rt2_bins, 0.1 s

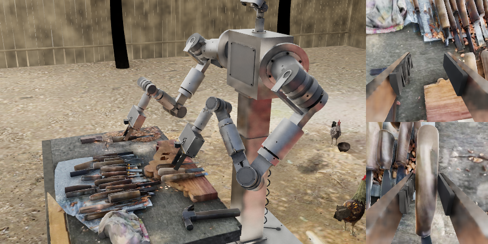R 562 -275 105, 49 -4 -87, -4 -100 2, 28. L 469 291 185, 50 -8 -86, -17 -99 0, 42. Camera 946 1674 908, -32 -88 -34, -94 34 0

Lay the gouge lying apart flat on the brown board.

0 92 158 122 128 128 128 255 128 128 128 128 128 128 149
